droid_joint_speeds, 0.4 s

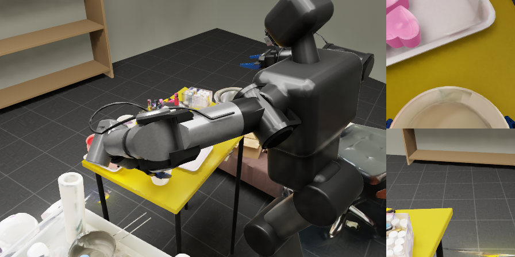R joints -10 -13 -42 -135 123 -77 65, 441 -312 210, 93 26 -26, 26 -96 -3, 101. L joints -35 93 -54 -87 -35 -68 21, 291 316 53, -2 -69 -72, -100 4 0, 73. Camera -439 876 843, 59 -58 -56, -70 -72 0

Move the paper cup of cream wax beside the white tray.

[0.00, 0.00, 0.00, 0.00, 0.00, 0.00, 0.00, 0.00, 0.02, -0.06, -0.02, 0.04, -0.02, 0.04, 0.04, 0.02]
